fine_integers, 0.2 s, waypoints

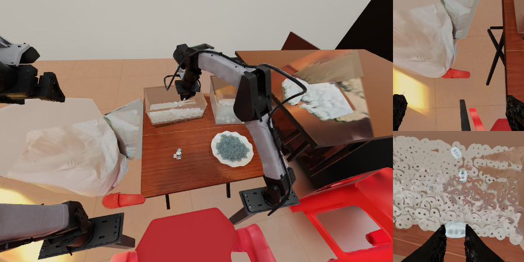R 475 -53 121, 28 16 -95, 20 -97 -11, 20. L 273 348 306, 44 -2 -90, -3 -100 1, 94. Camera -104 28 577, 62 -17 -77, -19 -98 7
47531,-5261,12063,-29605,-2699,-4534,1952,27309,34756,30578,30447,-441,7026,9400

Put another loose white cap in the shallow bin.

50892,-4955,8467,-29346,-1294,-5007,1644,27291,34748,30588,30443,-442,7029,9400
